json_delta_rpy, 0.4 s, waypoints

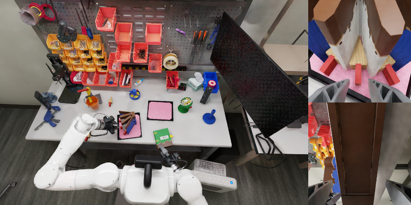R 260 -53 15, 79 61 0, 0 0 -100, 62. L 381 267 84, 35 -49 -80, -81 -58 0, 21. Camera -113 -34 1198, 54 3 -84, 7 -100 1

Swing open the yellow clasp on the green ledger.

{"right": {"position": {"x": 7.7, "y": 5.8, "z": 1.8}, "rotation": {"roll": 0.1, "pitch": 0.0, "yaw": 0.4}, "grip": 0.08}, "left": {"position": {"x": -0.1, "y": 0.0, "z": 0.0}, "rotation": {"roll": 0.0, "pitch": 0.0, "yaw": -0.1}, "grip": 0.28}}
